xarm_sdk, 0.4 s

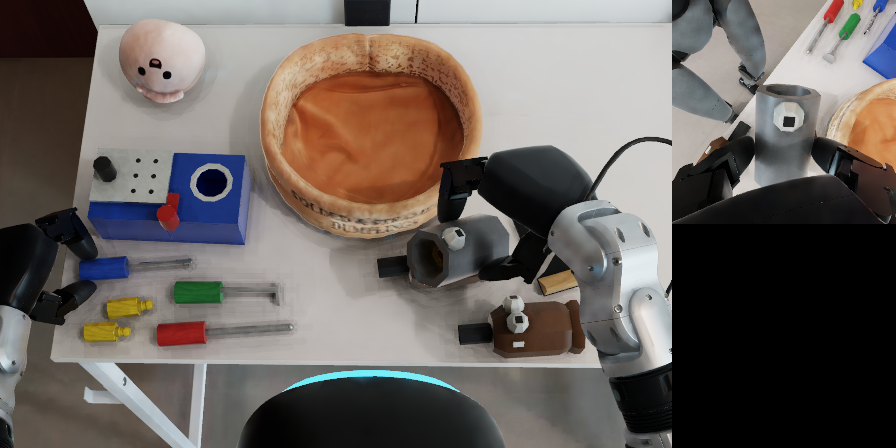R 307 -84 116, -22 46 -86, 82 57 9, 47, tips -17 57 128, -18 113 126, -50 44 58. L 311 292 15, 25 -43 -87, 96 -2 28, 20, tips 8 71 122, 10 98 129, 46 41 54. Camera 1 3 849, 40 4 -92, 3 -100 -3
right.set_servo_cartesian([307.4, -84.3, 116.0, 173.7, -30.2, 127.8])
right.set_gripper_position(423)
right.move_thumb(-16.8, 57.0, 128.3)
right.move_index(-18.5, 113.4, 126.2)
right.move_middle(-50.2, 43.9, 58.3)
left.set_servo_cartesian([311.3, 292.0, 14.9, 162.0, 23.9, 81.0])
left.set_gripper_position(177)
left.move_thumb(7.8, 70.9, 121.9)
left.move_index(10.2, 97.6, 128.6)
left.move_middle(46.1, 40.8, 54.3)

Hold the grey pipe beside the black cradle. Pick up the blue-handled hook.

right.set_servo_cartesian([312.9, -99.2, 112.5, 174.6, -33.0, 120.1])
right.set_gripper_position(0)
right.move_thumb(-16.8, 57.3, 128.2)
left.set_servo_cartesian([311.1, 292.1, 14.9, 161.9, 23.9, 81.0])
left.set_gripper_position(69)
left.move_index(10.3, 98.0, 128.7)
